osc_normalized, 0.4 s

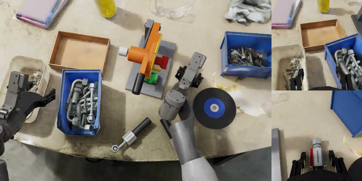R 577 -197 26, 69 -38 -62, -48 -88 1, 52. L 466 308 153, 77 -26 -58, -30 -95 3, 72. Camera 118 9 1100, 34 0 -94, 0 -100 0

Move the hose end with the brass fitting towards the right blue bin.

[-0.097, 0.042, 0.256, -0.002, 0.001, 0.015, -0.45, 0.000, 0.000, 0.000, 0.000, 0.000, 0.000, -1.00]
